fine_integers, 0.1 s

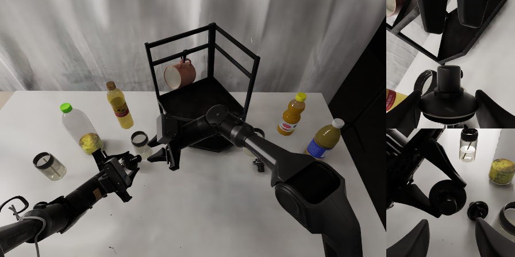R 335 150 180, -14 86 -50, 99 17 2, 46. L 315 221 144, 82 -41 -40, -56 -49 -67, 55. Camera 2 1 717, 62 5 -79, 5 -100 -3
33500,15038,18023,-14159,-16995,-8373,4646,31482,22112,14365,-19918,14679,-16018,5513

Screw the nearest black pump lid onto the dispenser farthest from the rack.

33171,15788,17694,-14097,-17012,-8346,4570,31480,22137,14373,-19918,14692,-16001,4974
